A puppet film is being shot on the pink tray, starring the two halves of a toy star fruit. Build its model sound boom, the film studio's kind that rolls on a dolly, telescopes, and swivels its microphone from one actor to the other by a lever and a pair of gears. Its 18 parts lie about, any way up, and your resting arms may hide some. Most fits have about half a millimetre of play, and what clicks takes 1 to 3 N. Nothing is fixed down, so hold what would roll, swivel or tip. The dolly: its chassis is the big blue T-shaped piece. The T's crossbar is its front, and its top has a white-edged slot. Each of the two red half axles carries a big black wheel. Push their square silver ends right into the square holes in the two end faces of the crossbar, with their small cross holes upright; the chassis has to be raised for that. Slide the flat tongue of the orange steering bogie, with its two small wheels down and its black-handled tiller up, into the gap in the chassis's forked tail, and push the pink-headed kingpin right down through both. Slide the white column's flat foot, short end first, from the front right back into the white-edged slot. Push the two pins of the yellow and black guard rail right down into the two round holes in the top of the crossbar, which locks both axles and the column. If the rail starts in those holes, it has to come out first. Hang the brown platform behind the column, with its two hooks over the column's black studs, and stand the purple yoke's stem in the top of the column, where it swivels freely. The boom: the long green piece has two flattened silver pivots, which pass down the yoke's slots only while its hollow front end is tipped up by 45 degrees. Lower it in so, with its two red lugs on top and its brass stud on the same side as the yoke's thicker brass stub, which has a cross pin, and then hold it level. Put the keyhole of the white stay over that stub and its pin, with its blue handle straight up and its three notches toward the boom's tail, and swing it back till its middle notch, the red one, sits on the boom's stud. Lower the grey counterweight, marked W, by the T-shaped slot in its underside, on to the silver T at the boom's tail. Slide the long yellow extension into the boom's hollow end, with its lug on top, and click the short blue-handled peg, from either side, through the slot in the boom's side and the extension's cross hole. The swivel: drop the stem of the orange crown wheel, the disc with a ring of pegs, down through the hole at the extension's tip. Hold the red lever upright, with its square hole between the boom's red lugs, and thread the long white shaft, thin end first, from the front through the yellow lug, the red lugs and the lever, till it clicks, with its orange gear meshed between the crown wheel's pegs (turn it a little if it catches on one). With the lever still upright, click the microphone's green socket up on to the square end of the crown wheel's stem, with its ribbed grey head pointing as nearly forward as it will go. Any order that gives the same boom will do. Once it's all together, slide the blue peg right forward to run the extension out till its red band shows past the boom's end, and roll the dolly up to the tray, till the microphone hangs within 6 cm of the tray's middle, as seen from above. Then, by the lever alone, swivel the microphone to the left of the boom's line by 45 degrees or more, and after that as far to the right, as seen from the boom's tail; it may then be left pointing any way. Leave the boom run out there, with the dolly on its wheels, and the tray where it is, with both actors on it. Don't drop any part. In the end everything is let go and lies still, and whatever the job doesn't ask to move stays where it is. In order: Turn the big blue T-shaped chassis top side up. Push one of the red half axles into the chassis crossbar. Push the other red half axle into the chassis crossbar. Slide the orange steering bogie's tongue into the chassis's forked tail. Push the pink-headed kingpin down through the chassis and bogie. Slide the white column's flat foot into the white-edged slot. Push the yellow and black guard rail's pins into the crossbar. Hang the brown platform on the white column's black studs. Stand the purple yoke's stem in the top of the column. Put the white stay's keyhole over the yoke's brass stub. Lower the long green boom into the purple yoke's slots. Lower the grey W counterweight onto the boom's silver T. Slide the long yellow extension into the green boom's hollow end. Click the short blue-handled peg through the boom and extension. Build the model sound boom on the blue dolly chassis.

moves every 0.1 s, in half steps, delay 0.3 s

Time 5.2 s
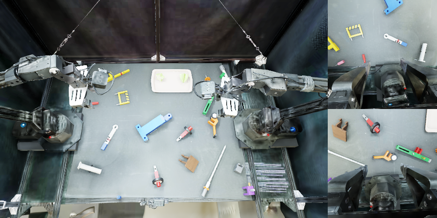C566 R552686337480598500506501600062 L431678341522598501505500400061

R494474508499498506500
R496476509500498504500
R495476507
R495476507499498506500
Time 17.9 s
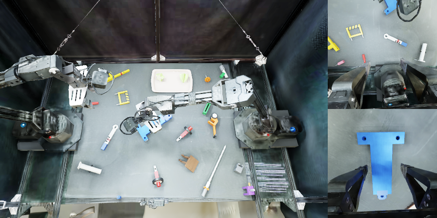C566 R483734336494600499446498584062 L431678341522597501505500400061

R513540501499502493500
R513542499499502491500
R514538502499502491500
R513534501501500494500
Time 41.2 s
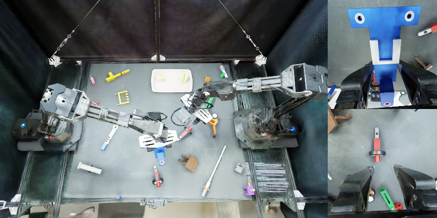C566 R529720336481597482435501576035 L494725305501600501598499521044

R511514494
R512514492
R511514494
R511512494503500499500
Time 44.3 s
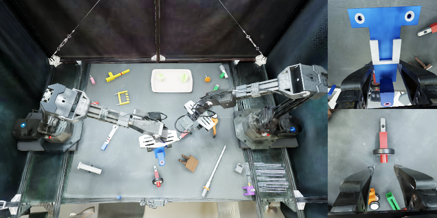C566 R533731334482597486436499577035 L494725305501600501598499521044

R499510497
R499512497
R499512497
R499514497
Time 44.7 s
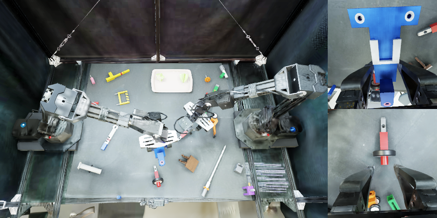C566 R533733334483598486437500577035 L494725305501600501598499521044

R499514497
R499512497
R499512497
R499512497
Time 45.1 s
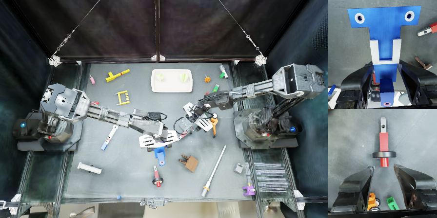C566 R533735333483598486437500577035 L494725305501600501598499521044

R499512497
R502512496
R501508498
R501504498
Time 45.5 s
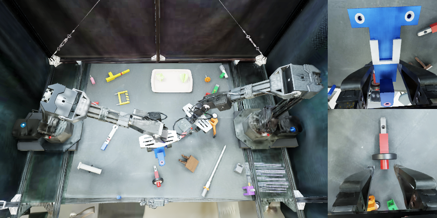C566 R533736333483598486437500577035 L494725305501600501598499521044

hold
R503504499
hold
hold
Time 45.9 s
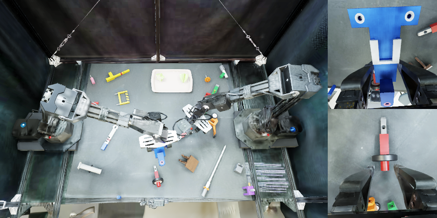C566 R532738333483598486437500577035 L494725305501600501598499521044

hold
hold
R500500500500500500466
R502500501501500498466
R500498500502500501479
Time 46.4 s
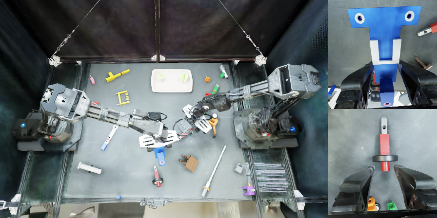C566 R532738333483598486436500577035 L494725305501600501598499521044

R500500500500500500485
R502500501500500500485
R500500500500500500485
R497486501
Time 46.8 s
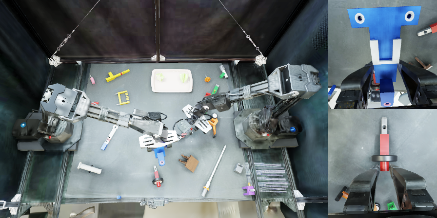C566 R532738333483598486436500577016 L494725305501600501598499521044

R500476500
R500464500
R493458501
R486466503
R486478503
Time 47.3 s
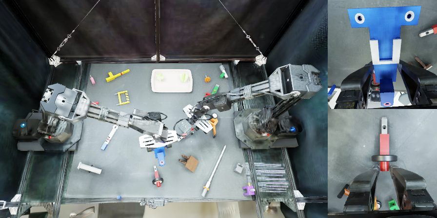C566 R534737333485598486436501577016 L494725305501600501598499521044

R486484503
R486486503
R486486503
R488490502
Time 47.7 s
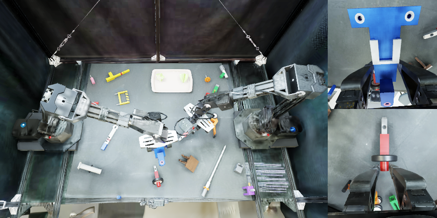C566 R535734333486598486436502577016 L494725305501600501598499521044

R493494501
R497496501
hold
hold
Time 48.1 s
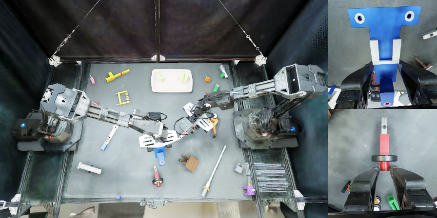C566 R533732333484598486436500577016 L494725305501600501598499521044

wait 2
R497488501499506502490
R494474499498512506490
R496472500497512507490
R494476499494522513490
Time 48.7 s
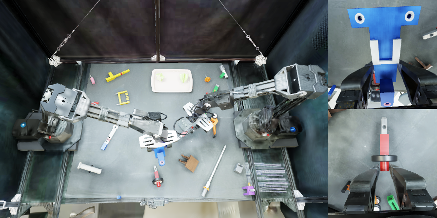C566 R533732333483598486436500577016 L494725305501600501598499521044

R491482501490532518490
R492490503489540519490
R495494502489540519490
R497498503489540519490
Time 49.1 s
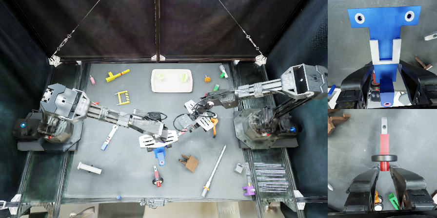C566 R531727332477596486442498582016 L494725305501600501598499521044

R495496502489540521490
R496500500492528514490
R496506498496514505490
R497510497
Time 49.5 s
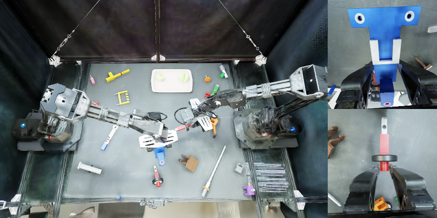C566 R528724333459591488467498594016 L494725305501600501598499521044

R499510493499502497490
R493510495500502500490
R492510494
R489506495500502500490
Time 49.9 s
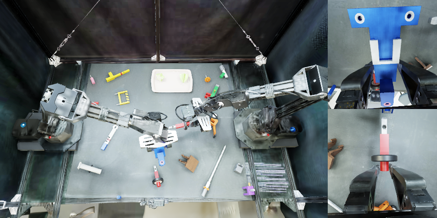C566 R527723333454588489476499597016 L494725305501600501598499521044

R488504497
R488506497500502500490
R490506498
R494506498
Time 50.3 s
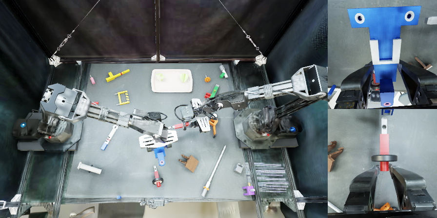C566 R526723333453588490478499597016 L494725305501600501598499521044

R496506498
R499506497
R496506498
R496506498
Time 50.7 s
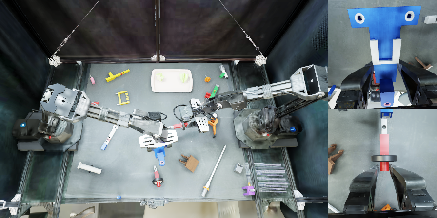C566 R525723333452587490479499598016 L494725305501600501598499521044

R498504499
R501504498
hold
hold
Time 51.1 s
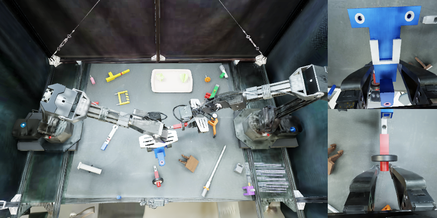C566 R524723332453588490479499598016 L494725305501600501598499521044

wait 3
R498502504
R498502506
R495502511501500498490
R495500511
R497500512
R499500506
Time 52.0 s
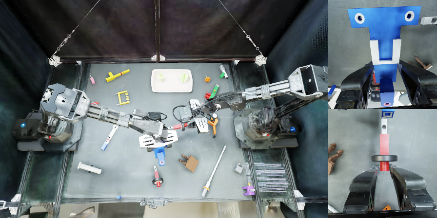C566 R524724332453588490478499598016 L494725305501600501598499521044

R498498506
R499500506
R500500504
R500500504
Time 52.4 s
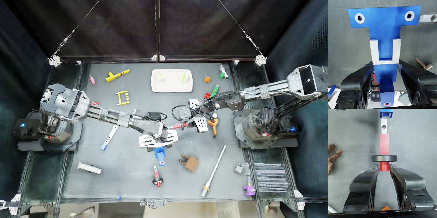C566 R524724333454588490478499598016 L494725305501600501598499521044

hold
hold
hold
hold
hold
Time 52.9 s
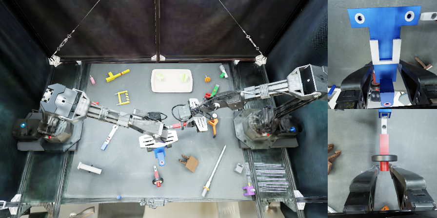C566 R524724334454588491478499598016 L494725305501600501598499521044

R497498501
R497498501498500499490
R495498502
R496500500
R496500500
R496500500
R494500499
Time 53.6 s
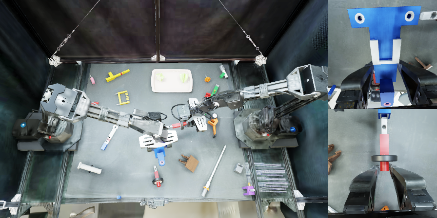C566 R523724334454588490478500598016 L494725305501600501598499521044

R496502498
R494500498
R494498498
R494498498
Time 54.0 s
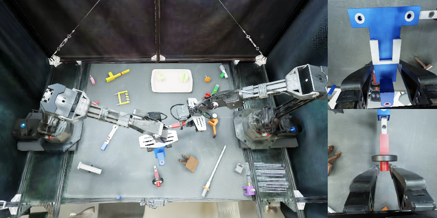C566 R522724334454588490478500598016 L494725305501600501598499521044

R494500498
R493500497
R491500496
R489500495
